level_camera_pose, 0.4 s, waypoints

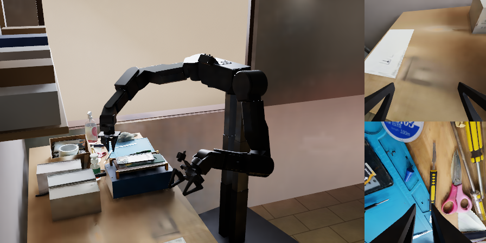R -368 810 1796, 3 100 -1, -99 3 12, 23. L -16 740 1275, -65 51 -56, -56 17 81, 99. Base. Camera 853, 0 34 94, 100 0 0
R408703699503600499401503512023 L496685569435551444444517581099 B500500500

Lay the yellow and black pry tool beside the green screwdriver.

R405704698501600499401501512024
